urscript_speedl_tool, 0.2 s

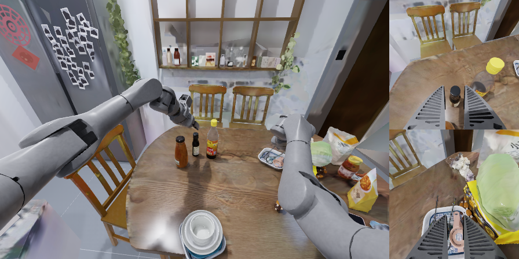R 491 569 669, 44 76 47, 66 9 -75, 35. L -7 452 723, 31 73 61, 90 -1 -45, 45. Base. Camera 671, 0 54 84, 100 0 0

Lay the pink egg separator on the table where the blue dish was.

speedl(in_tool([0.000, -0.003, 0.000, 0.01, 0.00, -0.01]), a=5) # right
rq_move(177) # right
speedl(in_tool([0.000, -0.002, -0.008, 0.00, 0.00, 0.00]), a=5) # left
rq_move(157) # left
set_base([0.000, 0.000, 0.00])
